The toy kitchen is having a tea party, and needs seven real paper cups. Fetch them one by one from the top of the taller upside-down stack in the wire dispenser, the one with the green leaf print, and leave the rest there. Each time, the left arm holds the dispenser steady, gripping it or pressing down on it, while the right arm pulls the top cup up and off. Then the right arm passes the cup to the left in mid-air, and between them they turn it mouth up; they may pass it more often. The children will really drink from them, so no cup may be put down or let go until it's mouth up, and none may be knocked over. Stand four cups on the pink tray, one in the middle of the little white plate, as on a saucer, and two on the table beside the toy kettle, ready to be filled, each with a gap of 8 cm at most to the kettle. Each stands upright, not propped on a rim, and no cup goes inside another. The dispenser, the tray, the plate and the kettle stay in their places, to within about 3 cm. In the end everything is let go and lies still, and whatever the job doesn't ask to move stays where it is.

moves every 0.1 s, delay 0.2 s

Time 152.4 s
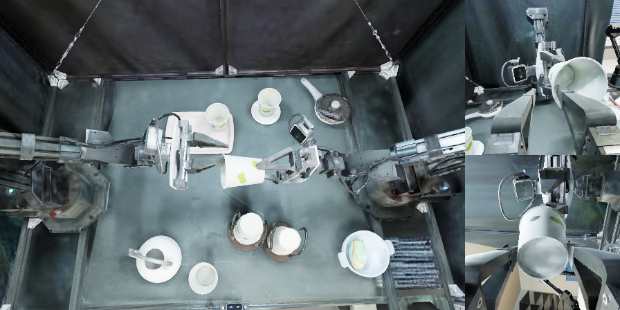C570 R511643289402481497519402504049 L500638301599485498498499400025

R499503505 L503498499
R499503505 L503497499
R499503505 L503497499
R500502505 L503497499
R500502505 L503497499
R500502505 L503497499
R499503505 L502499498
R499503505 L502500498
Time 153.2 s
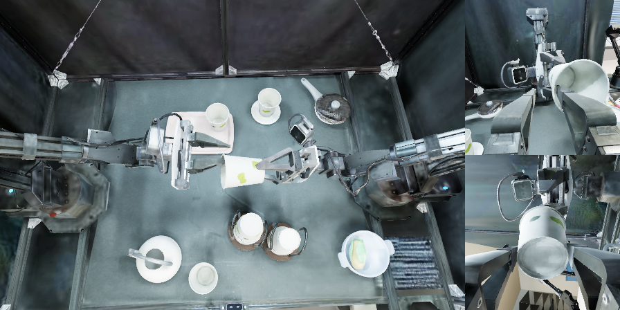C570 R511643289402481497519402504049 L500638301599484498498499400025

R500502505
R500502505
R499503505
R499503505
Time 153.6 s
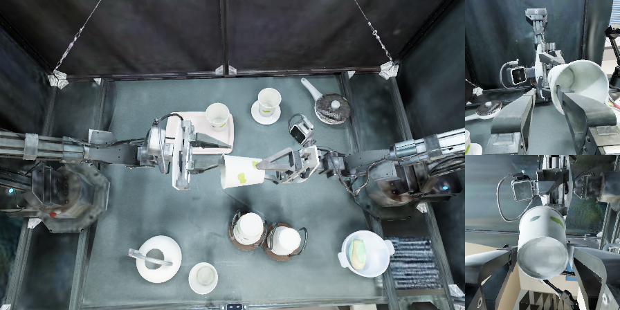C570 R511643289402481497519402504049 L501638301599484498497499400025

R500502505
R500502505
R499503505
R499503505
R500502505
R500502505
R499503505
R499503505
R500502505
R500502505
R499503505 L499499496501498499500
R499503505 L500500493501496499500
R500502505 L500500493
R500502505 L499502497
R499503505 L498503501
R499503505 L498503502
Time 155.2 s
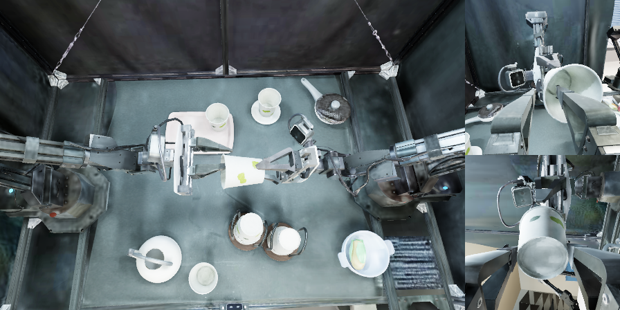C570 R511643289402481497519402504049 L501637298598482500500500400025

R500502505 L498503502
R500502505 L498503502
R499503505 L498503502
R499503505 L498503502
R500502505 L498503502
R500502505 L498503502
R499503505 L498502502
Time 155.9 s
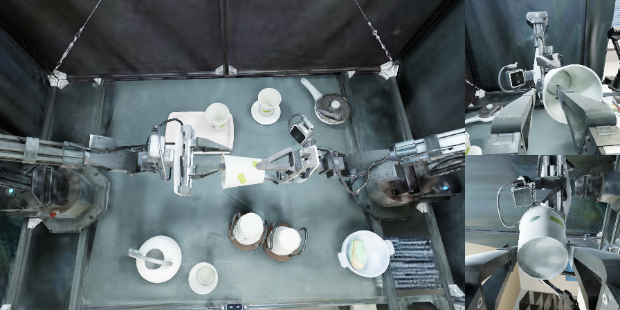C570 R511643289402481497519402504049 L501637298598483500500500400025

R499503505 L499501502
R500502505 L499500502
R500502505
R499503505
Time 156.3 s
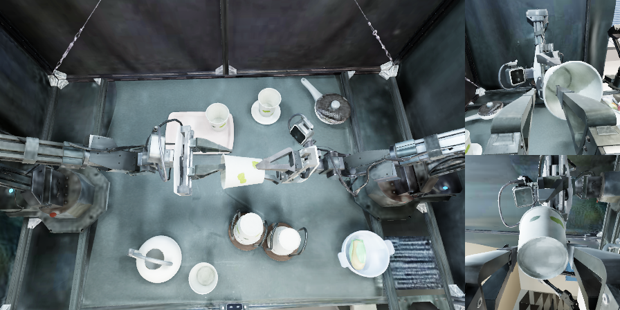C570 R511643289402481497519402504049 L501638299599483501501500400025

R499503505
R500502505
R500502505
R499503505
R499503505
R500502505
R500502505
R499503505
R499503505
R500502505
R500502505 L500499500500500500475
R499503505 L500500500500500500475
R499503505 L500500500500500500487
R500502505
R500502505
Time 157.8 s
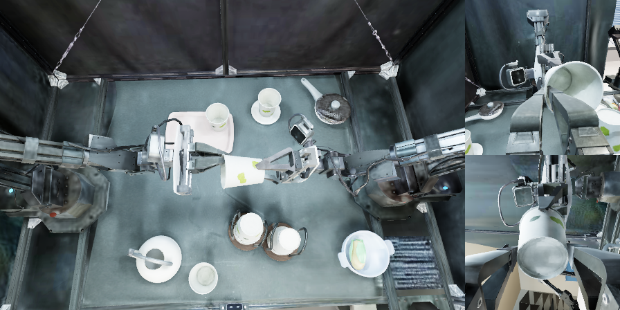C570 R511643289402481497519402504049 L500638299599483501501500400001

R499503505
R499502505
R500502505
R500502505
R499503505
R499503505
R500502505
R500502505
R499503505
R499503505
R500502505
R500502505
R499503505
R499502505
R500502505
R500502505
R499502505
R499503505
R499503505
R500502505
R500502505
R499503505
R499503505
R500502505
R500502505
R499502505
R499503505501502499514
R499503505501502499513
R499502505501502500509
R500501504
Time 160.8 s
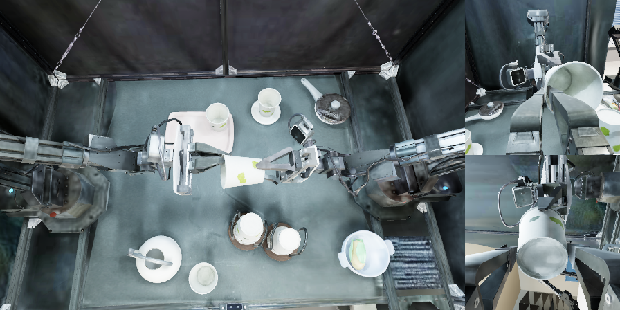C570 R511643289402482497518402504059 L500638299599483501501500400001

R500501504
R500502503
R499501504
R507503504
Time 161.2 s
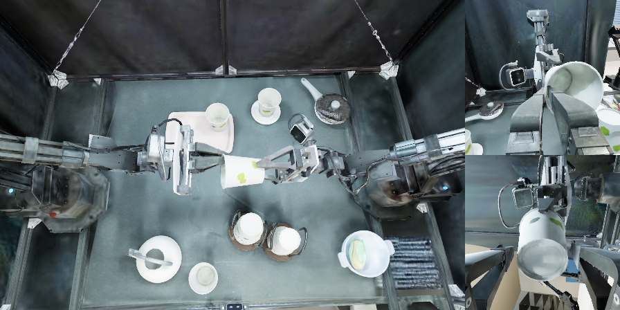C570 R511643289402481498519402504061 L500638299599483501501500400001

R515505503
R523508502501501495500 L494501502500499503499
R526510501501500491500 L488502504500497507499
R517514499501500481500 L482509513501494514499
R505517497500499473500 L479516520501491520499
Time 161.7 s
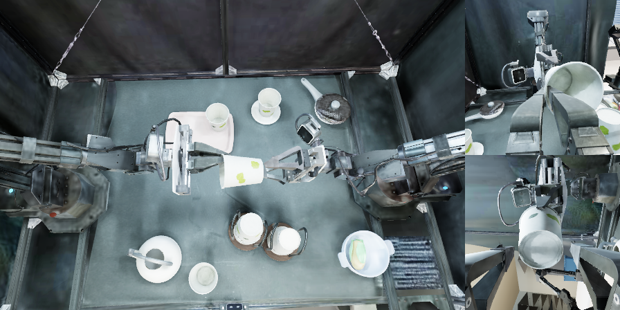C570 R519646289401489497511401504061 L498638300599488503503501400001

R496517495500499468500 L478526533499487528499
R491514493500498466500 L478533540497484534499
R488514491500498463500 L479539547495482540499
R486513491500498462500 L480538549492482541499
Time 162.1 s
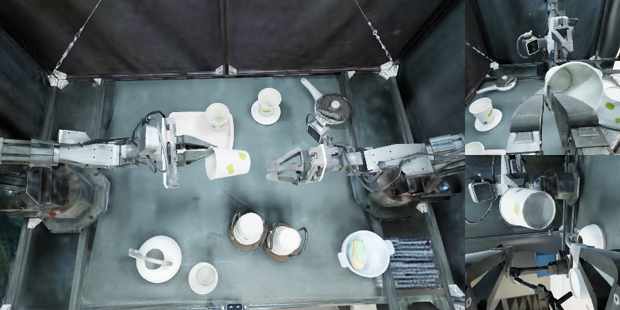C570 R519652287404528495472404503061 L490647311596523518518503402001

R484514490501498459500 L480540552487482543499
R483516489501497457500 L480542556485482544499
R483515488501497455500 L481548553482484542499
R484515487501497455500 L482549550480485539499
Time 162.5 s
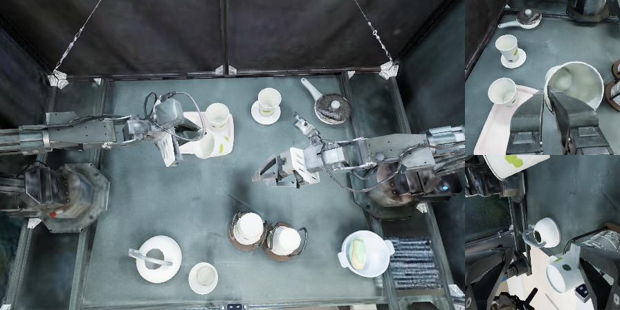C570 R516658284426567494433426501061 L483660327571565528536502407001

R487513486502497459500 L486549539482489530499
R489513485502497462500 L490547530484491522499
R494512482502496469500 L496540517491495512499
R497511481502496474500 L501535507495498506499
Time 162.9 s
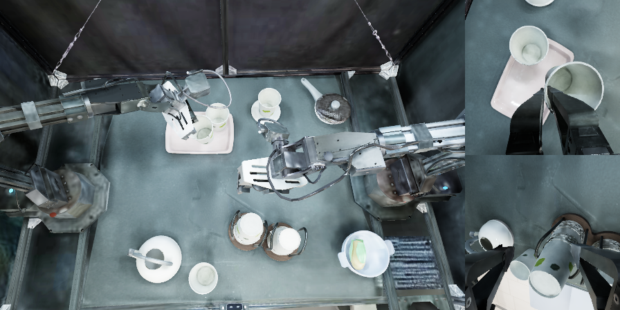C570 R513663279470595496405470495061 L476678342536592518550498413001

R498507482501496482500 L504525501
R499504486501497487500 L503520500
R499500492501499494500 L501512499
R498498497 L500507499
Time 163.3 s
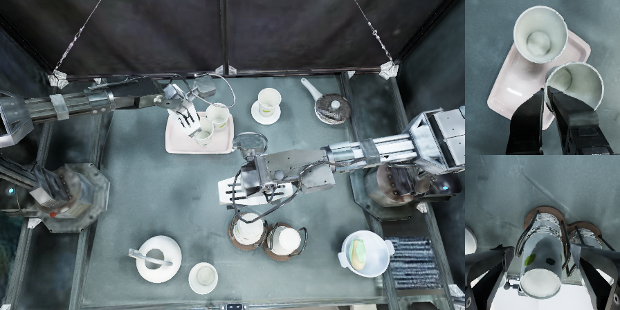C570 R514667274497600498401497490061 L476688344531594515551496414001

R497497499 L500504499
R497496500 L500504499
R497496500 L500503499
R497496500 L500503499
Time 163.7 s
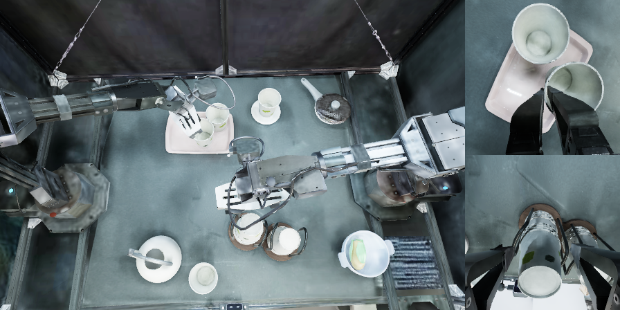C570 R514667273499600499401499489061 L476689344531594515551496414001

R497496500 L500503499
R497497500 L500503499
R497497500 L500503499
R497497500 L500503499
R497496500 L500502499
R497496500
R499498501
R499498500
R499498500
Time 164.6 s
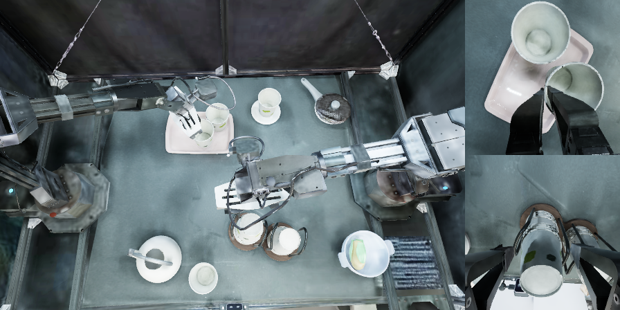C570 R513667273498600499401498490061 L476690344531594514551496414001

R499498500
R499498500
R499498500
R499498500
R499498500
R499498500
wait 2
L501502500
L502503499
L502505499
L501506500
L500508499
L500509499
L501508499
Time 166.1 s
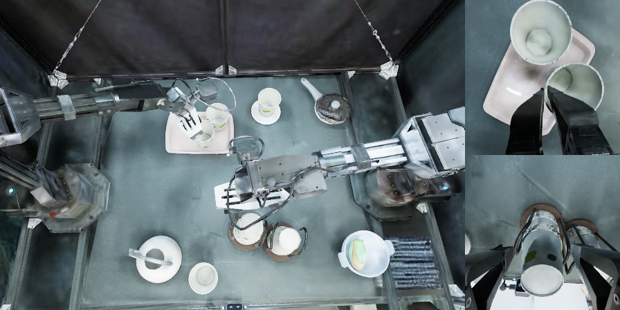C570 R513667273498600499401498490061 L476692344531594514552496414001

L501508499
L500508499
L500508499
L500500500
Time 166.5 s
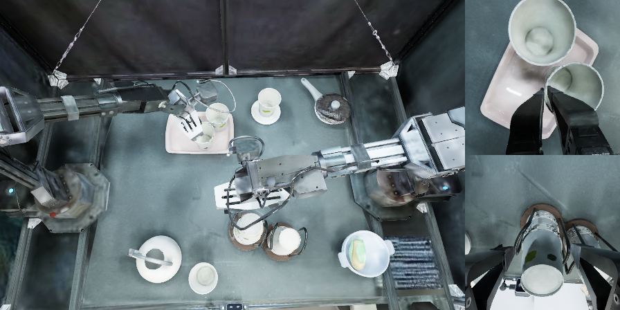C570 R513667273498600499401498490061 L476694344531594515552496414001

L500500500
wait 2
L500500499500500500525
L500500499500500500525
L501500500500500500518
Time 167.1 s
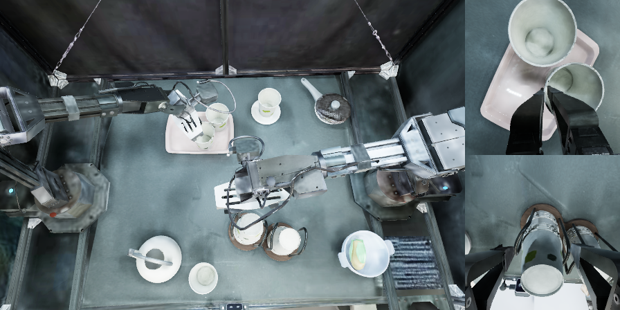C570 R513667273498600499401498490061 L476694344531594515551496414007

hold
hold
hold
hold
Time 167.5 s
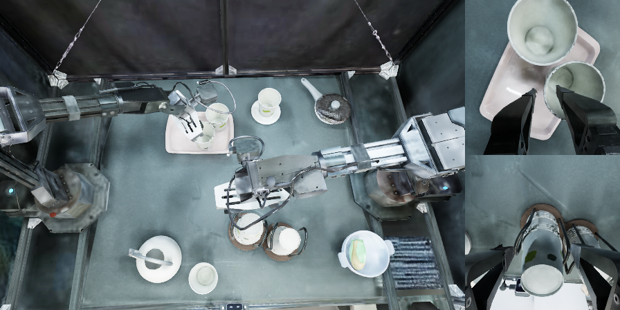C570 R513667273498600499401498490061 L476695344530594514551496414025

L501491501
L501484501
R500501494 L501466501
R500502489 L502450500502500498500
R501504483 L504453477510508490500
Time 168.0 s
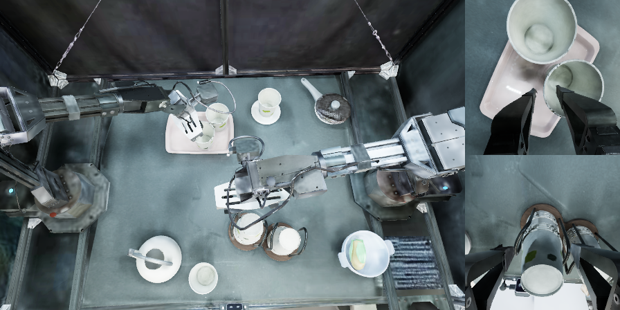C570 R513667273498600499401498490061 L476692343529595513551496414025

R501506480 L504464454517516484500
R501507482 L505487433519524478500
R501507484 L504504426518527476500
R501508489 L505513429514527475500
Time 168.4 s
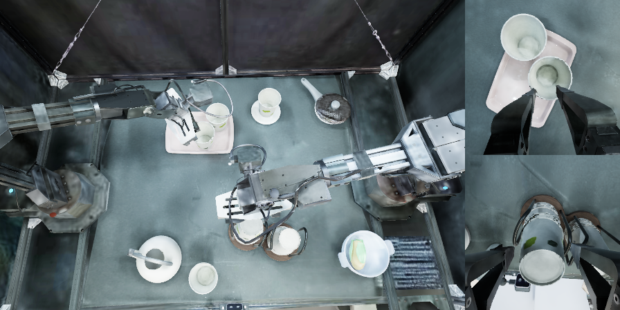C570 R514667266497600499401497490061 L478680331545587522537504407025

R500508493 L506515430510528476500
R500508497 L509515433505527478500
R500507499 L510515435501525480500
R500506500 L511517440497522484500
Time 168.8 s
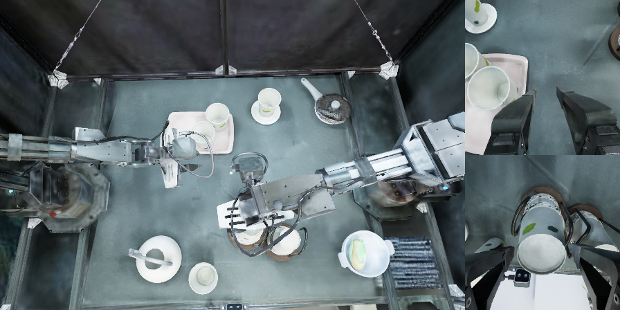C570 R514667263497600499401497490061 L482684307574566513508511401025

R500506500 L512517442495521486500
R500506500 L512518448493519489500
R501505500 L513518451492518490500
R501505500 L515518457491515492500
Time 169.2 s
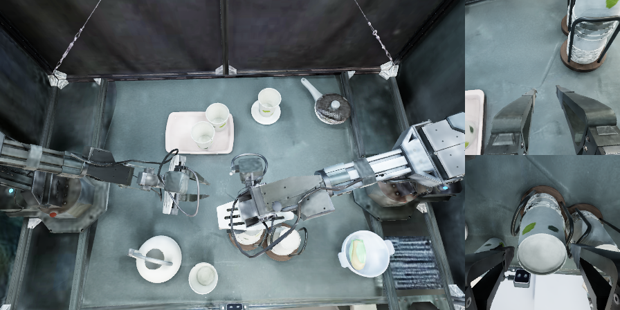C570 R514668263497600499401497490061 L489689285586549488482508402025

R500505500 L518516461491513493500
R501505500 L522515470493510494500
R501505500 L523516476495508496500
R501505500 L522516483496505497500
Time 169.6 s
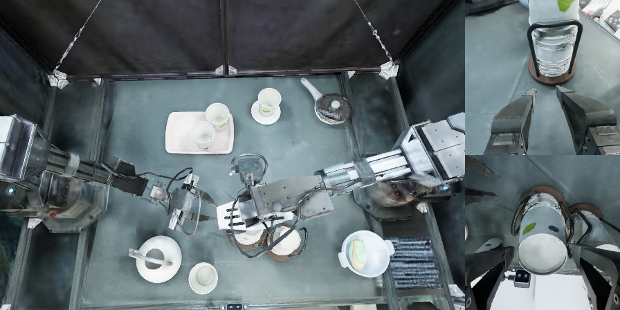C570 R514668263497600499401497490061 L495695274587541473469502405025

R501505500 L521516486497504498500
R501504500 L515517490497502499500
R500503501 L510517493
R501503500 L503515496
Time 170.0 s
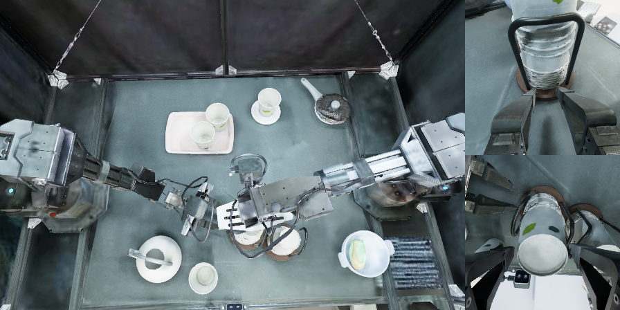C570 R514668263498600499401497490061 L503701270586539468465500406025

R501502500 L499512498
R501502500 L497509499
L496509500
L495509500
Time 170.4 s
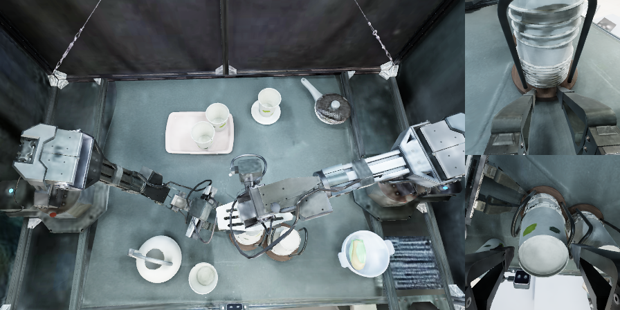C570 R514668263498600499401498490061 L504705269587537467465499406025

L495508500
L495508500
L495508501
L495508501
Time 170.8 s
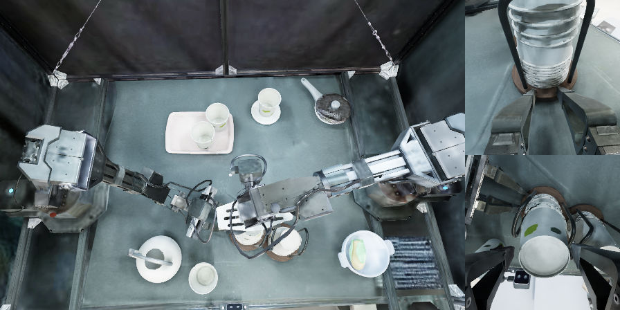C570 R514669263498600499401498490061 L504705269587535467465499406025

L495508500
L495508499
L495508500
L495508501
L495508501
R500500501500500500484 L495508500
R500500501500500500484 L495508499
R500500500500500500490 L495508500
R500500500500500500495 L495508501
R500500500500500500495 L495508501
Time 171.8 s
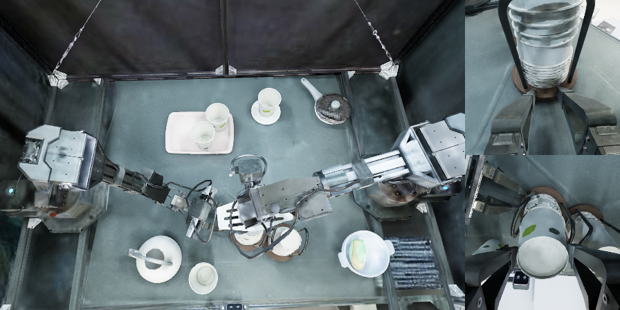C570 R514669263498600499401498490049 L504705269587535467465499406025

R500500500500500500495 L495508500
R500500500500500500506 L495508499
L495508500
R500492500 L495508501
R500485500 L495508501
R499467500 L495508500
R498454500 L495508499
R499441503498501507500 L495508500
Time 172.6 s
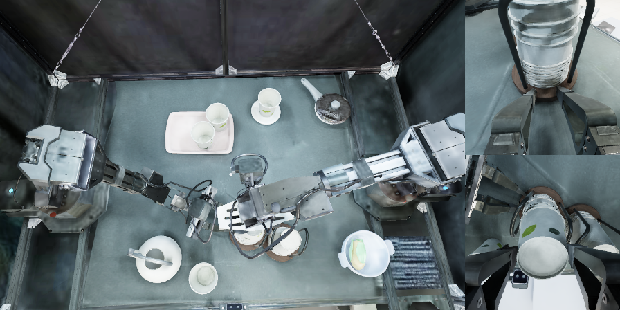C570 R515663263499600499401499490049 L504705269587535467465499406025

R499434507497501513500 L495508501
R498447516495503527500 L494501501
R499464524493503538500 L494494501500500501500
R498482530494504543500 L491478506499499498500
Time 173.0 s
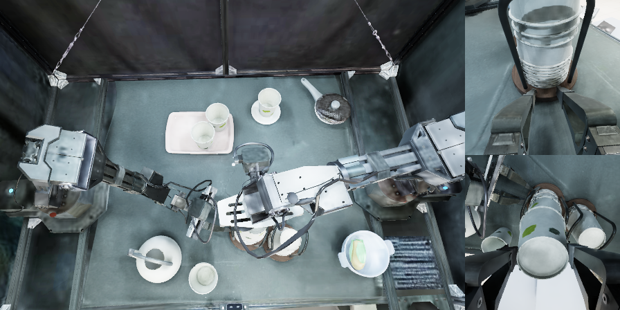C570 R515646264481598495402480491049 L504705269587536467465500406025

R498491531495504543500 L488463511497497495500
R498496528497503542500 L486446521495494491500
R498498527498503541500 L484437528494492488500
R498498527499504540500 L482433532494490486500
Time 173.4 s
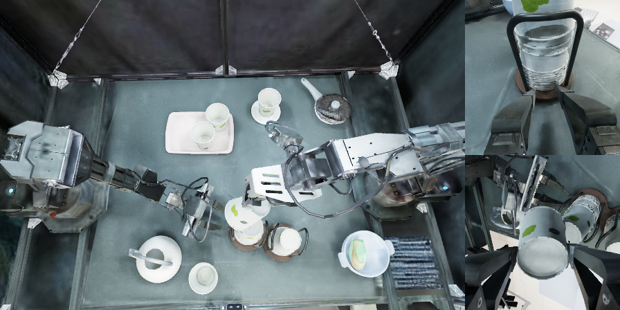C570 R513644272440579489420440499049 L501695272589532468467499406025

R499498525500504539500 L481432533494490486500
R499498524502504538500 L480433532495490485500
R499498523503503537500 L480434532496490485500
R500497520503503534500 L481436532497489485500
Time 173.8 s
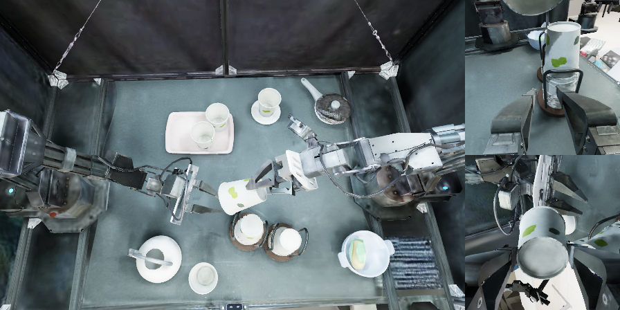C570 R512645281408538490461408505049 L494669283597511478478499402025

R501497519503504532500 L481438531498489486500
R500499517503504528500 L484445529498490487500
R500500516502504525500 L488450528498491488500
R500500514503504519500 L500460524498492490500
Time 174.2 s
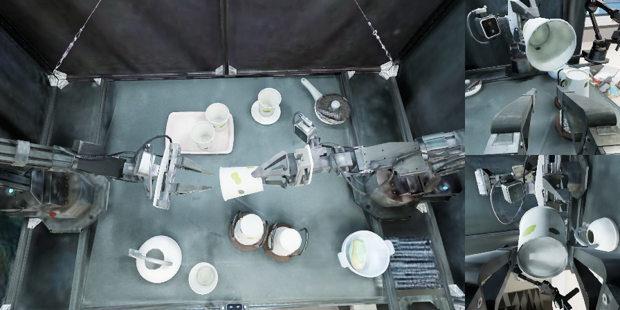C570 R511644285400505493494400505049 L489649292599495489489501401025

R501501512503504515500 L510465522498493491500
R500501510503503511500 L521480513499496494500
R500502509502503508500 L528494509499498497500
R499501507502502504500 L528503504
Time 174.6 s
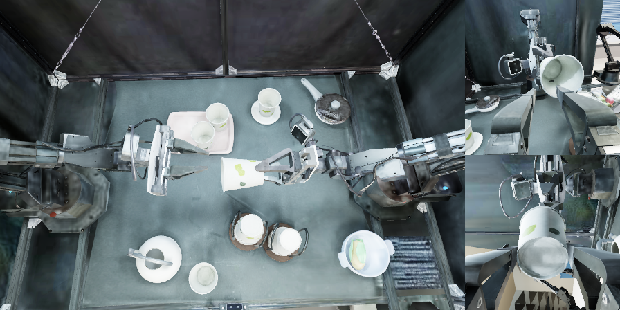C570 R511643288401485496515401505049 L490637299599484496496500400025

R499502506502502501500 L524503501
R499503506 L518502499
R499503506 L513502498500500500500
R499503506 L508500499
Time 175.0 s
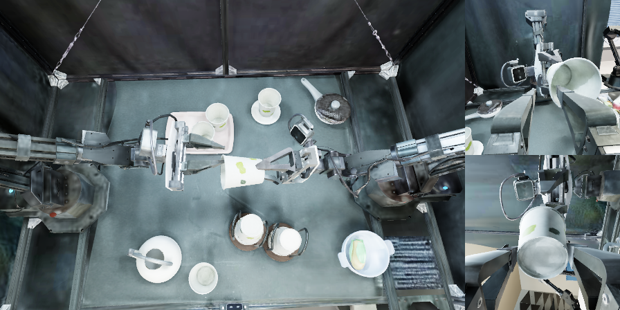C570 R511643288402482496518402505049 L498638300599484497497499400025

R499503506 L504500498
R500502505 L502500498
R500502505
R500502504
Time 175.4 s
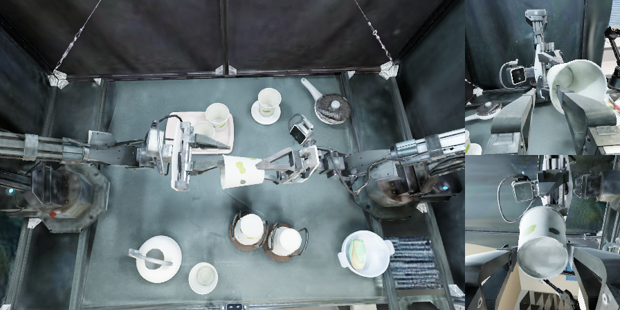C570 R511643289402482497518402504049 L500638300599484498498499400025

R500501504
R500501504
R500501504
R500501503
R500501503
R500501502
R500501503
R500501503
R499501502
hold
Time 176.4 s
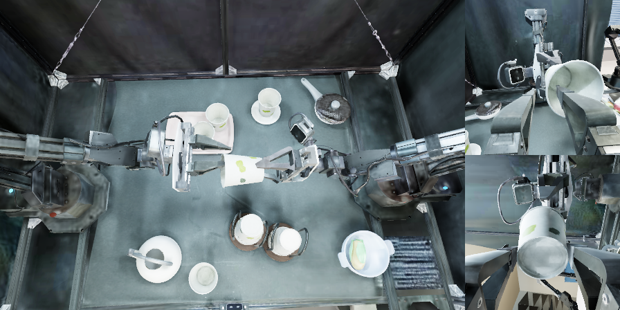C570 R511643290402482498518402503049 L500638300599484498497499400025

hold
hold
hold
L500500500500500500475
L500500500500500500475
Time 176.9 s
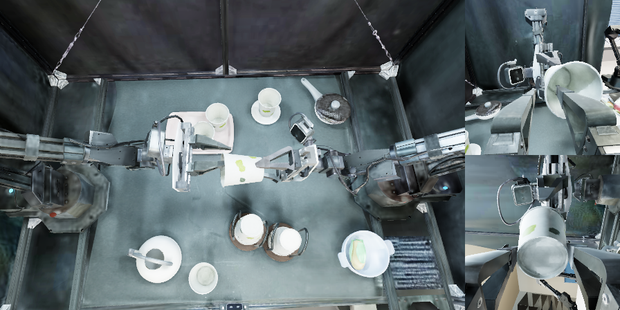C570 R511644290402482498518402503049 L500638300599484498497499400019

L500500500500500500487
hold
hold
hold
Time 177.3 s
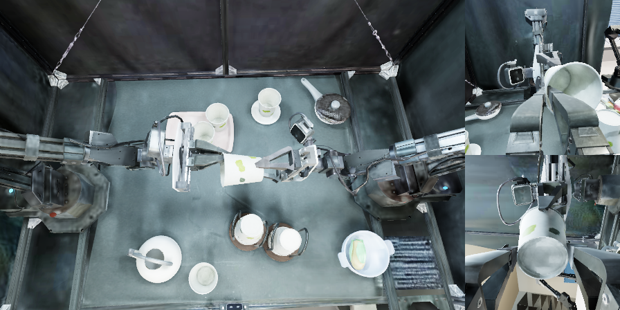C570 R511644290402482498518402503049 L500638300599484498497499400001

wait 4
R500500500500500500514
R500500500500500500513
R500500500500500500509
hold
hold
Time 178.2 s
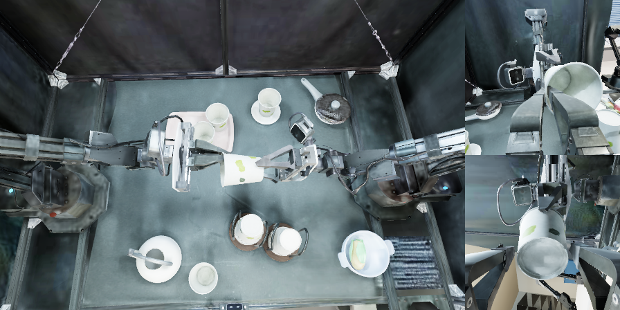C570 R511644290402482498518402503061 L500638300599484498497499400001

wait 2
R508501499
R515502499
R523505498500499496500 L492501504501497503499
R528508497500499492500 L485502507502495507499
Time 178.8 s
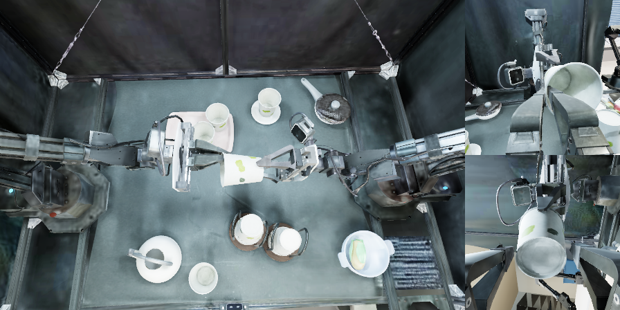C570 R514645290401483498517401503061 L500638300599484498498499400001

R518512495499499482500 L476505518501490515499
R507516493498498474500 L471510528501486521499
R498517491498498468500 L468515543499481528499
R493514488499497466500 L467519555497478533499
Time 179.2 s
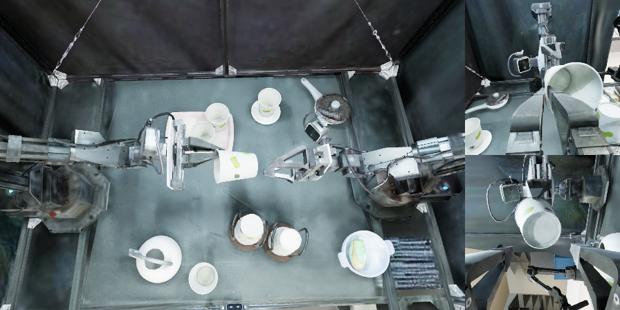C570 R520650290400507498493400503061 L493639306600502509509502400001

R489514485499496463500 L467519564493476536499
R488514486499497461500 L467517566491475537499
R486515484499497459500 L466518569486475539499
R486516484500497457500 L464519572481475540499
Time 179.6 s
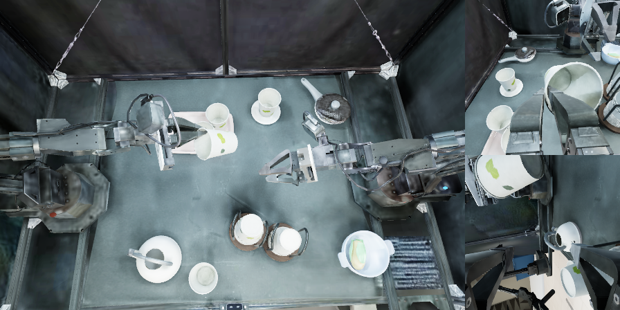C570 R518655287411545495455411502061 L483646323587540530532503405001

R486516483501497456500 L465527571476477538499
R487516483501497455500 L465534568473479535499
R490513482501497458500 L470546558474483528499
R492512481502497462500 L474555549476487522499
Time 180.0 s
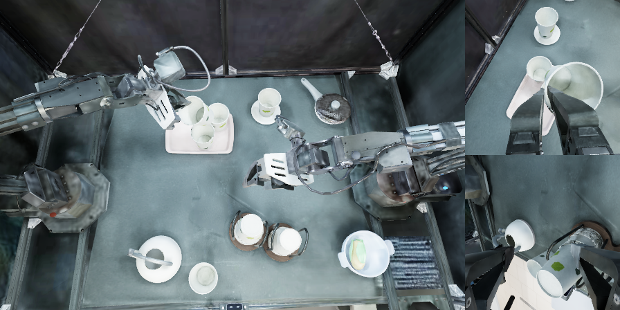C570 R514663283448585495415448498061 L471656347549581532556499417001

R496510478502496469500 L484559531484492513499
R499507475502496474500 L491559517491495506499
R501504478501497482500 L497550507497498502499
R502500482501497488500 L497545501
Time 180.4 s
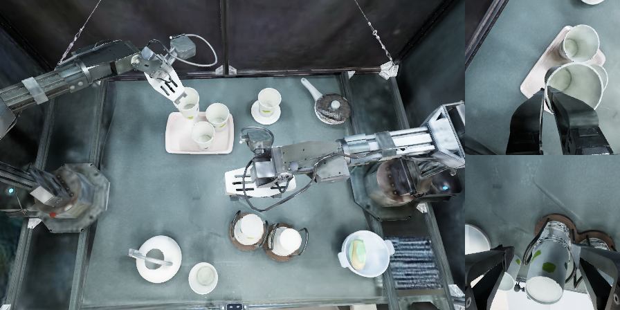C570 R513669276491600498401491491061 L465678360529594517566493425001

R501496488501498494500 L496533500
R501494492 L496524500
R500493494 L496513500
R500493495 L495507500
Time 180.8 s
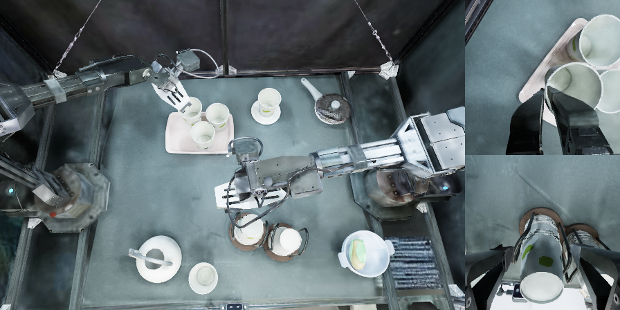C570 R514671274500600499401500489061 L465688360529594517566493425001

R500492495 L495503500
R500492495 L495502500
R500492495 L495502500
R500492495 L495502500
